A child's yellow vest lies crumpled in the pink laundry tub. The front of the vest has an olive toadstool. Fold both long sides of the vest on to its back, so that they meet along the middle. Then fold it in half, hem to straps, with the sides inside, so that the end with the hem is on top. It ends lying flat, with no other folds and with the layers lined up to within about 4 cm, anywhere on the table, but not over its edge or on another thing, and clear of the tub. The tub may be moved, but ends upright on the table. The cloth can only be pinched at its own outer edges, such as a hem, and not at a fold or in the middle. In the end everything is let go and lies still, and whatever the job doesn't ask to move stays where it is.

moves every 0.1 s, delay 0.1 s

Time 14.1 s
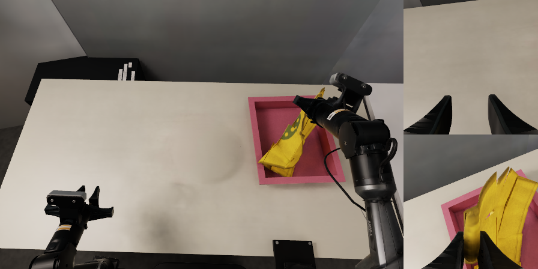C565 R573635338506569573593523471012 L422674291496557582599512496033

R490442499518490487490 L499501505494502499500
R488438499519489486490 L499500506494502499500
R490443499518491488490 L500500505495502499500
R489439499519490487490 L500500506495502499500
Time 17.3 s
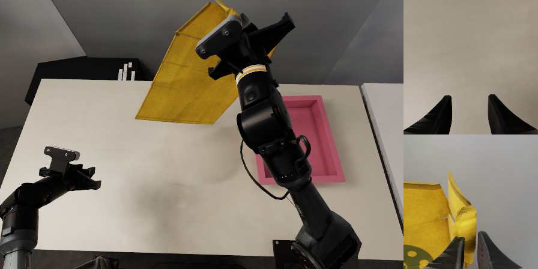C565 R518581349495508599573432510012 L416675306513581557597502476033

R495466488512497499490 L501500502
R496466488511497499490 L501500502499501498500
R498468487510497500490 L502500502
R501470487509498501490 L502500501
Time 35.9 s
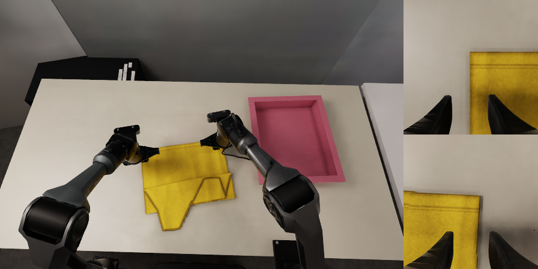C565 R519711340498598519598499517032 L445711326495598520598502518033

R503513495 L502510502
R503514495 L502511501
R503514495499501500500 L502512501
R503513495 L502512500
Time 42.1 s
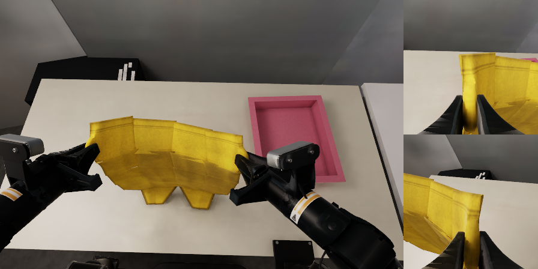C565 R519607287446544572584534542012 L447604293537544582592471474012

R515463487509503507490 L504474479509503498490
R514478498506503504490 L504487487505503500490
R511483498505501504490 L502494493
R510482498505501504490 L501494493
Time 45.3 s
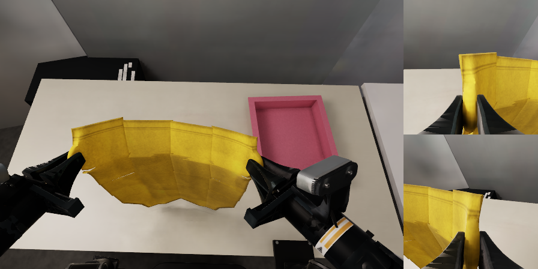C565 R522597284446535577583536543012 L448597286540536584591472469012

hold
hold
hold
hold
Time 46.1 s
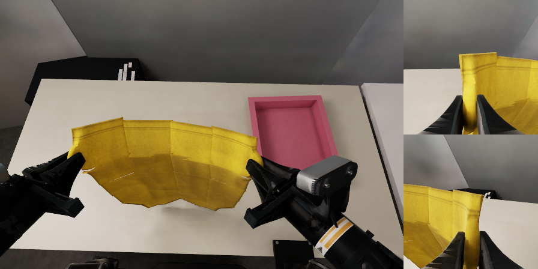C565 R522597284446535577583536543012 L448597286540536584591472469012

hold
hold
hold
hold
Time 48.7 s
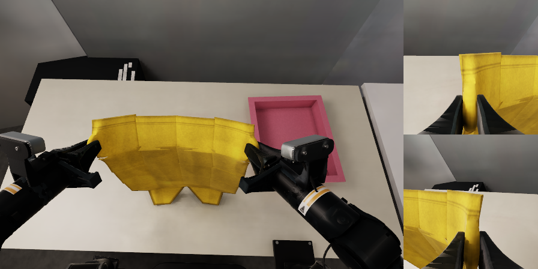C565 R524613298452544576587536534012 L449613300541546579591470470012

R498531524494502497490 L502528528497501500490
R499534528494503497490 L501534532496501501490
R498528521495502497490 L501527525496501500490
R498528522495502497490 L502526525496501500490
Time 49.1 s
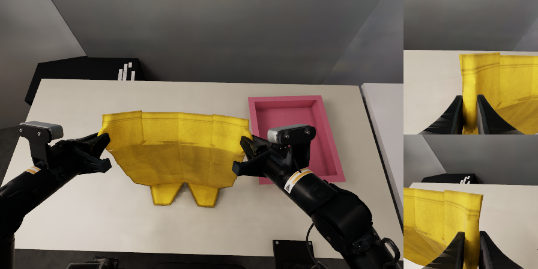C565 R524622306456550575589535529012 L449622308541550576591469471012

R499530525494502497490 L502529527496502500490
R500535529494503497490 L502533531495502501490
R499529521495502498490 L502526524496502501490
R500530521495502497490 L501528523496501501490
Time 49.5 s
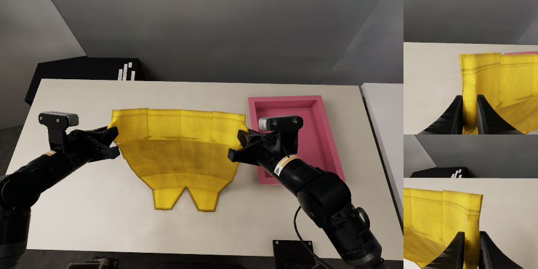C565 R524631314460555573591534525012 L449631317542554573590468471012

R500531524494502497490 L502530525496500501490
R500536528494502496490 L502535529495500502490
R500529520495502497490 L502528523496500502490
R500529519495502497490 L502529522496499503490
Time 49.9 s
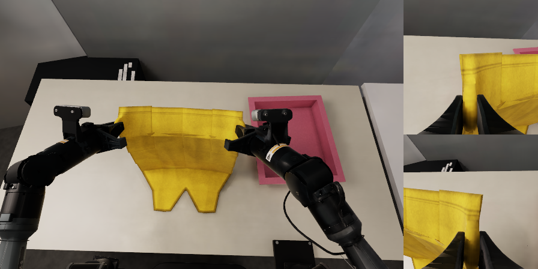C565 R525640322464560571593532521012 L449640324541558570591468473012

R500531522495502496490 L503531524496499504490
R501536526494503495490 L502537528495498505490
R501528520496502496490 L500530521496498505490
R501526521496502496490 L500531520496498505490
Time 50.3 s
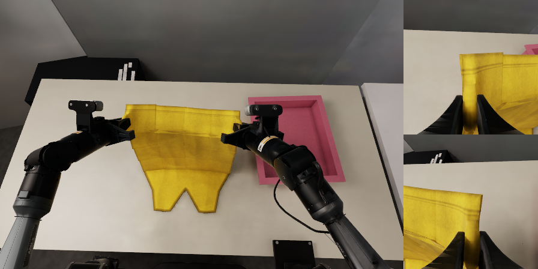C565 R525651328468566568594529516012 L450649332538562569593471476012

R501527524497502496490 L501533522496498505490
R501532528496502495490 L501538527495497506490
R501523521497502496490 L501530520496498504490
R501522521497502496490 L500528521496498504490
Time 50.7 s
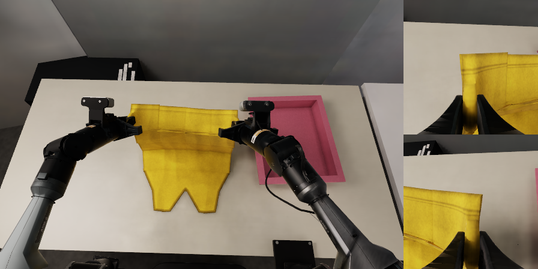C565 R525661335472571565596526513012 L450660339533568566594474480012

R501524524497502495490 L501528524496498505490
R502530528497503495490 L501533528496498506490
R502524521497503496490 L501526521497498505490
R502524521497503496490 L501526521497498505490
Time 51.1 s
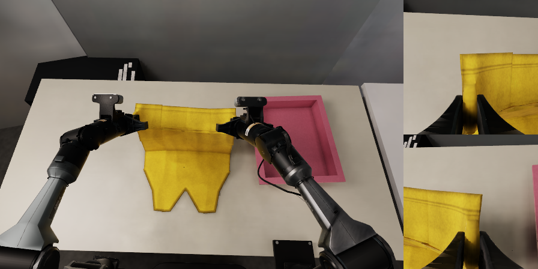C565 R526670343477575562597521510012 L450670346528572563596478483012

R501526524497503496490 L502528524497498505490
R502531528496503495490 L502533528496498506490
R502524521497502496490 L501526520497498505490
R503524521496502496490 L501526520497498505490
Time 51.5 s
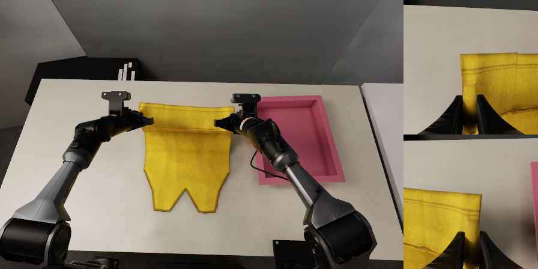C565 R526680351482578559598517507012 L450680353522577560598483487012

R502526523496503496490 L501528523497498505490
R503531526495504495490 L502532528496498505490
R504526517495503496490 L502525520497499505490
R504527517495503495490 L502526520497499505490
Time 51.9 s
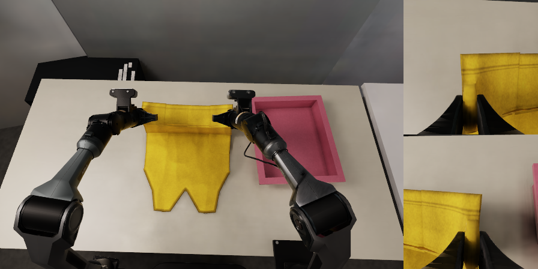C565 R526689358487581557599514504012 L450689361517580558599487490012

R504529521495503495490 L502528522497499505490
R504533525495503494490 L503534527496498506490
R504526517495503495490 L503527519496499505490
R504527516495503495490 L503528517495499505490
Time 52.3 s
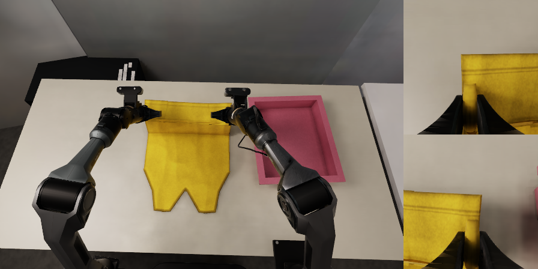C565 R526698366491584554600509502012 L450698369511582556599491493012

R504529518494503495490 L502530518494499505490
R504531520494503495490 L503533519494498505490
R505527515495503496490 L502529514494499505490
R504524510494503496490 L503526509493499505490
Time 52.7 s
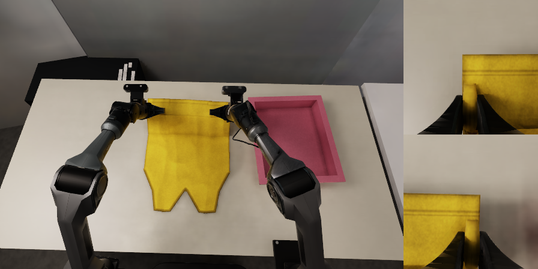C565 R526706372495586550600506499012 L450706375507585552600495495012

R503520507493502496490 L503523507492500505490
R503518505492502496490 L503520505492500504490
R503516503492501497490 L503519503493500504490
R502514501493501497490 L502516501494500503490
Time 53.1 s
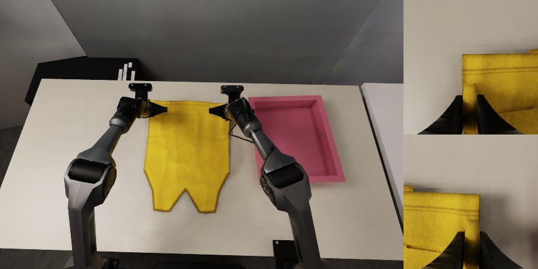C565 R527712375499589546600503497012 L451712378504589546600497496012

R502512500494501498490 L502513501495500503490
R501511499495501498490 L502512501495501503490
R501510500495501498490 L503512501495501503490
R501510500495501498490 L503512500495501503490
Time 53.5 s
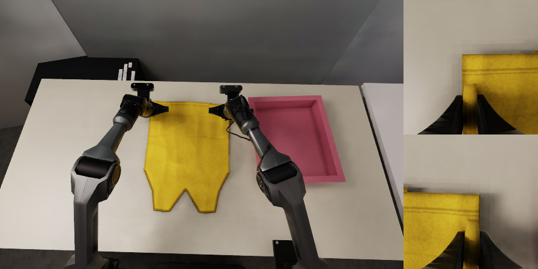C565 R527715377500591542600501497012 L451715379503590543600499497012

R501508499495501498490 L503511499495501503490
R502506497496500499490 L502508498497501503490
R502504496497500499490 L502505497498501502490
R502502496 L502504497
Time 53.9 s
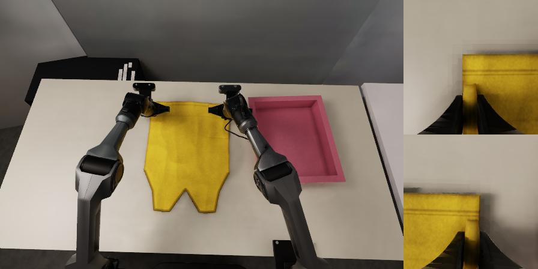C565 R527717377501591540600500497012 L451717380502591540600500497012

R502502496 L502503497
R501502496 L502503497
R501502496 L501503497
R501501497 L501503498
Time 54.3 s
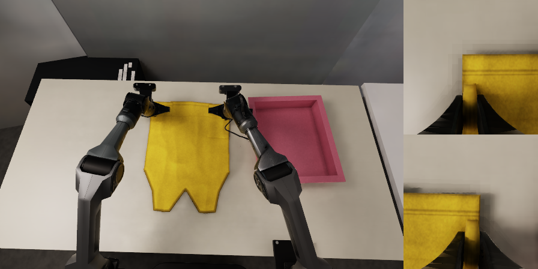C565 R527717377501592539600500497012 L451717379501592540600500496012

L500503498
L500502499
hold
hold
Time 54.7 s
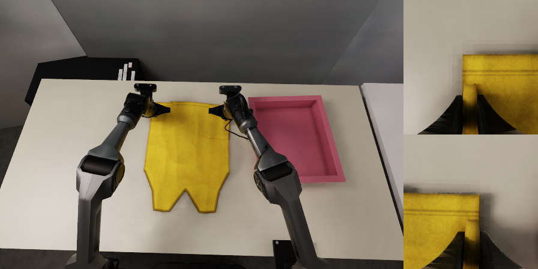C565 R527717376502592539600500497012 L451718379501592539600501496012

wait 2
R499504487493500500490 L500504487494500500490
R498508474487500500490 L501507474488500501490
R497507463485500500490 L501508463486500500490
R497506459487500500490 L501508456487500500490
R496505457489500500490 L501506454489500500490
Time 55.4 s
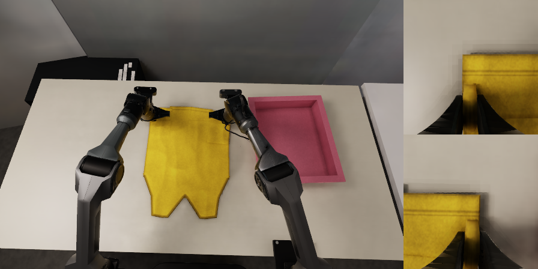C565 R528719366502597525600499496012 L451719370499596529600502496012

R495503457491500499490 L502505454491500499490
R494486473496500501490 L502503470494500499490
R493470488 L502502486
R489460498505500503490 L502502495
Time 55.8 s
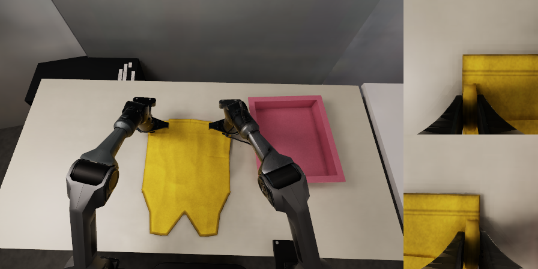C565 R527716356502598518600499497012 L450719360498598522600503495012

R487455501507499503490 L503501496
R479456501510499503490 L503501496
R474461501511499503490 L502501497
R466469501512499500490 L502501498
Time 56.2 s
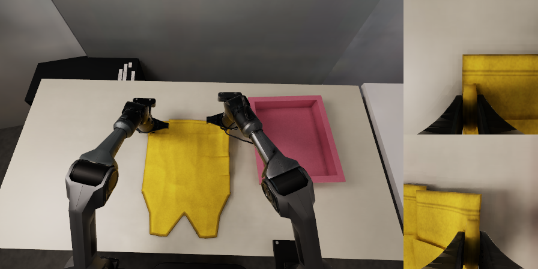C565 R522703356499597525600502497012 L450719359499598521600502496012

R461475503513499497490 L501501499
R471484505510500497490
R472489506509499498490
R475496505507500498490
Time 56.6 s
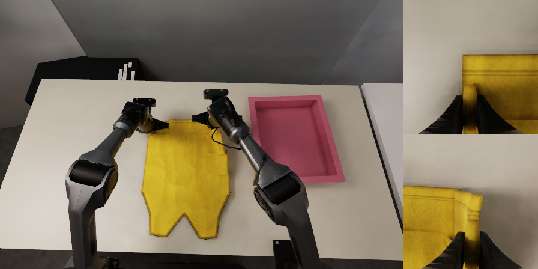C565 R511696356500593535600500500012 L451719359499598521600502496012

R476500504507500498490
R482500503506500498490
R484501503505500499490
R485501505505500499490
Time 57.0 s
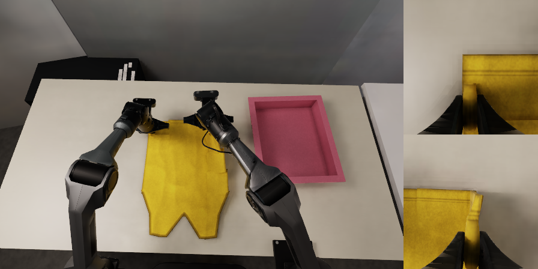C565 R505697356502592539600497500012 L451719359499598521600502496012

R485502505505500499490
R486502504505500499490
R487502503504499499490
R488501504504499499490
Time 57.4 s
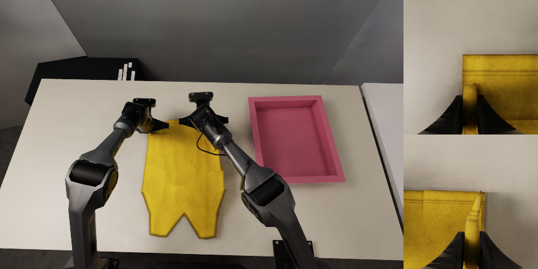C565 R502698357504591542600496500012 L451719359499598521600502496012

R489501505504500500490
R489503504504500499490
R491502503504500499490
R494501503
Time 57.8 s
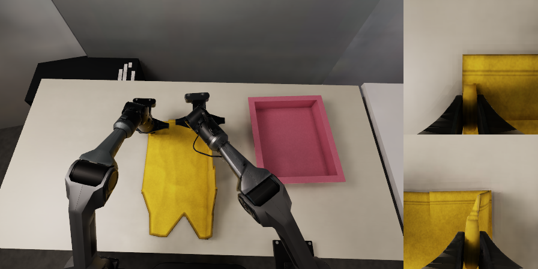C565 R499699357504590544600495501012 L451719359499598521600502496012

R496500503
R497500503
R497500503
R497500503
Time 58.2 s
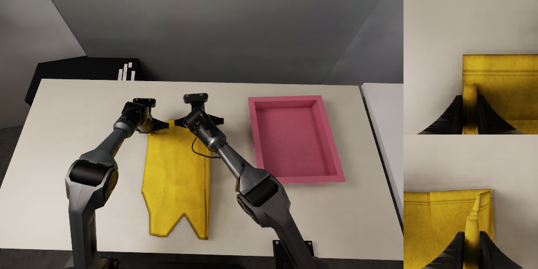C565 R499699357505589545600494501012 L451719359499598521600502496012

R497500502
R498500501
hold
hold
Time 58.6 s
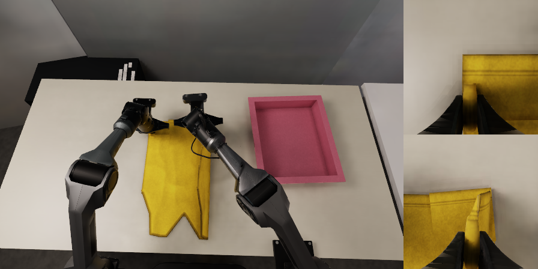C565 R498699358505589546600494501012 L451719359499598521600502496012

hold
hold
hold
hold
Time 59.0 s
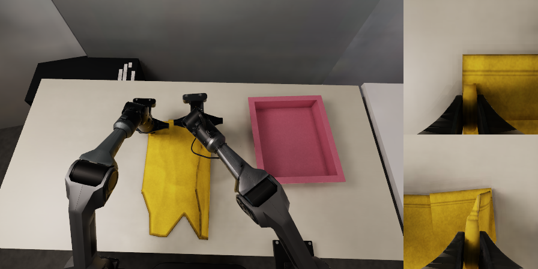C565 R498699358504589546600495501012 L451719359499598521600502496012

hold
hold
R500499500499500501534
R500499500499500501534
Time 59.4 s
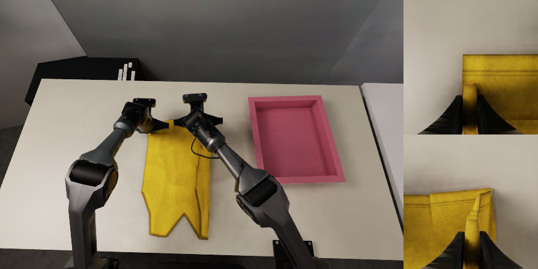C565 R498699358504589546600495501029 L451719359499598521600502496012

R500500500500500500525
R501500499499500500506
hold
hold
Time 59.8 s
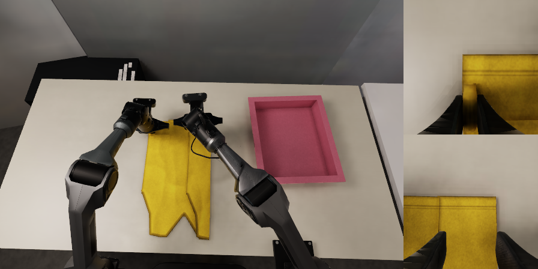C565 R498699358504589546600495501044 L451719359499598521600502496012

hold
R502487492
R503474485501500500500
R503467481
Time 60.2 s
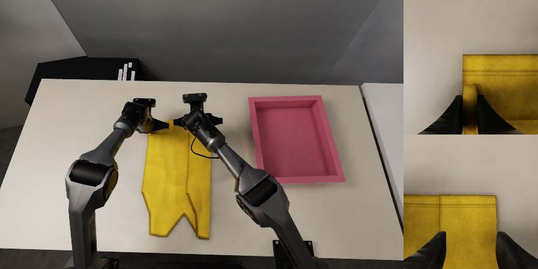C565 R499697357504589546600495501044 L451719359499598521600502496012

R512469476
R522476474500500501500
R528483474
R532486478 L500491500
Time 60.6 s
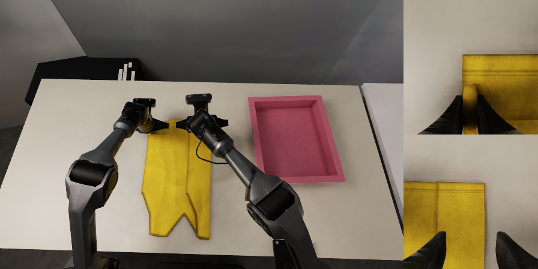C565 R505687347503589545600495502044 L451719359499598521600502496012

R535488479 L501481500501500499490
R537489479501502501500 L501473501
R538490479 L503466503504500499490
R538490479 L504460506506501499490
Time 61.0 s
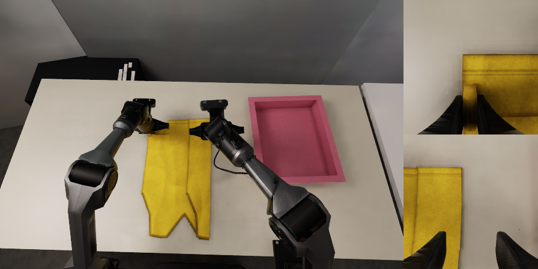C565 R515684340504589545600496500044 L451716357499598519600501496012

R538490479 L505458506507501499490
R537491479501501501500 L508459506507501498490
R537491478 L510460506507500498490
R537492477 L511461506506500498490
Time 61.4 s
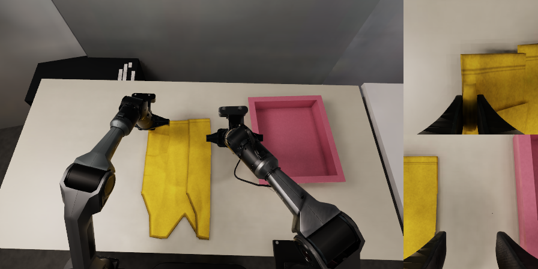C565 R528680332504589545600497498044 L454707357501598522600500495012

R536492477 L515465506507500502490
R536493477 L518468505507500506490
R536493477500500501500 L520470505507500509490
R536493477 L520474506508500510490
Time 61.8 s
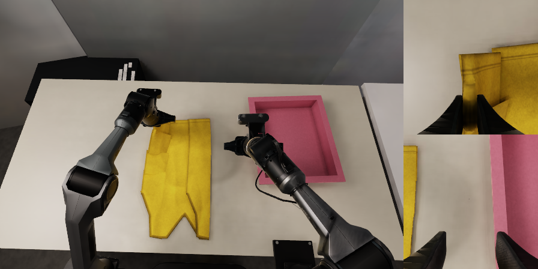C565 R540677324504589545600497497044 L461700357498597525600504493012

R536493476 L520479506509500510490
R536493476 L521486506510500509490
R536494476500500501500 L521492506509500509490
R536494476 L522495507509501508490
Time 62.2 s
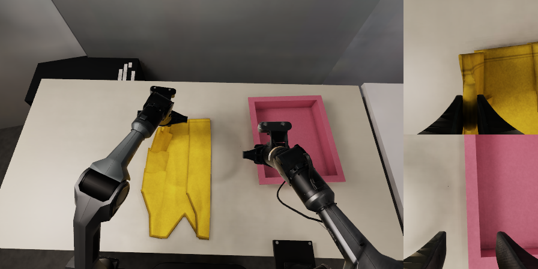C565 R552673317503589545600498497044 L469697357488594532599515492012

R534495477 L520497507508501506490
R524498482 L513495507507500504490
R520499484 L509496508506499503490
R518500485498500500500 L507496509506499503490
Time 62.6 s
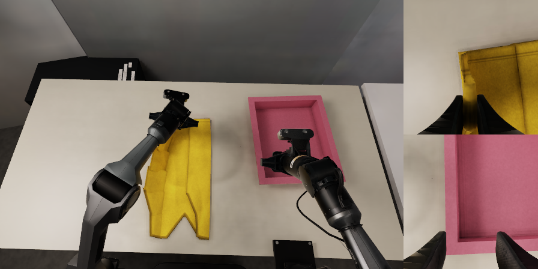C565 R561671311502589546600499497044 L475699357483592536597521491012

R518500485 L507497508506500503490
R515501487 L506496507505500502490
R512502488 L505495507505500502490
R509502490 L504494508505500501490
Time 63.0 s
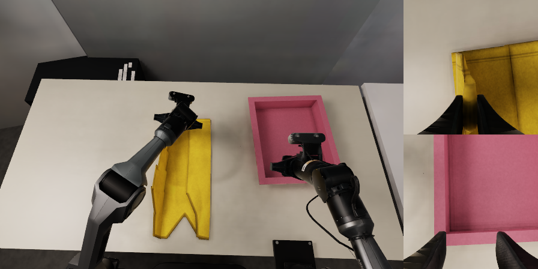C565 R567670308502589546600499496044 L478701357481591537597524490012

R508502491 L503494507505500501490
R508502491 L502494507505500501490
R508502491 L503493508505500501490
R508503491 L503494508505500501490
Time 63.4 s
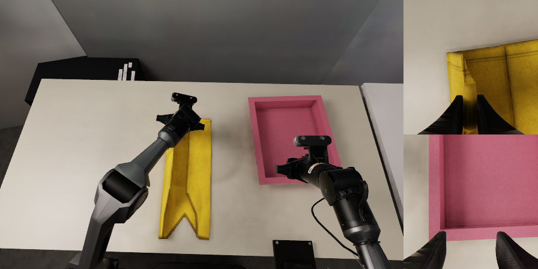C565 R569669306502589546600499496044 L479702356480590538596526490012

R505503493 L502493508505499501490
R502504495 L500492508505499500490
R501504496 L499491508504499500490
R500504496 L498491508504500500490
